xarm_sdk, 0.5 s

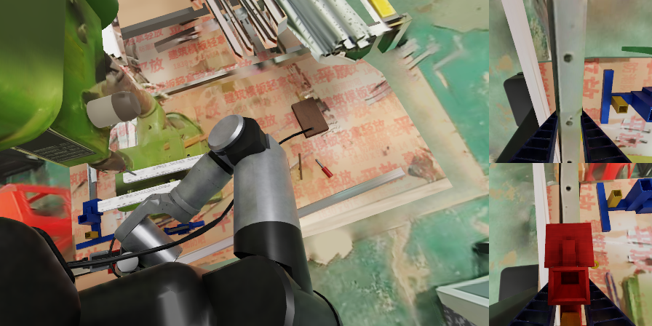R 158 142 104, 2 61 -79, 100 -7 -3, 31. L 176 349 118, -3 8 -100, 100 -7 -3, 31. Camera 74 -247 843, 31 1 -95, -31 -94 -11
right.set_servo_cartesian([158.3, 142.1, 104.5, -177.6, -37.4, 84.3])
right.set_gripper_position(255)
left.set_servo_cartesian([176.5, 349.1, 118.0, -178.2, -4.7, 85.9])
left.set_gripper_position(251)

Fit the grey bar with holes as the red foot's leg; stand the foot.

right.set_servo_cartesian([157.4, 135.8, 106.0, -177.6, -37.6, 84.4])
right.set_gripper_position(0)
left.set_servo_cartesian([175.8, 344.4, 118.0, -178.2, -3.9, 85.8])
left.set_gripper_position(450)
